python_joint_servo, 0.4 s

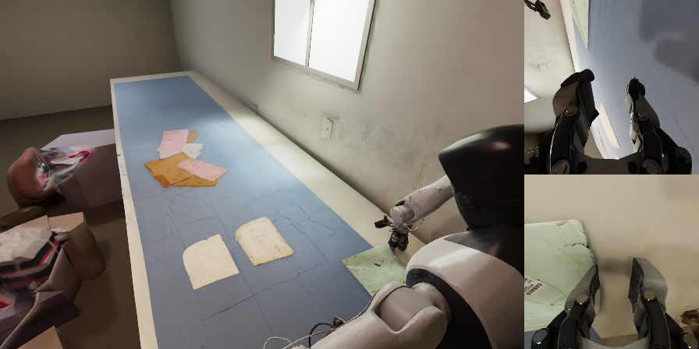R joints 30 -67 -77 -91 68 22 26, 395 -316 16, -1 -11 -99, -8 -99 11, 34. L joints 94 -4 -29 -119 150 29 -4, 190 196 65, 45 -77 -45, -22 39 -89, 33. Camera -166 680 1077, 76 -35 -55, -42 -91 0
right.servo_j([0.529, -1.162, -1.346, -1.589, 1.183, 0.388, 0.451])
right.gripper.move(0.034)
left.servo_j([1.645, -0.073, -0.505, -2.080, 2.624, 0.500, -0.068])
left.gripper.move(0.033)

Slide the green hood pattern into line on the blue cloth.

right.servo_j([0.506, -1.211, -1.314, -1.571, 1.170, 0.379, 0.460])
right.gripper.move(0.036)
left.gripper.move(0.034)
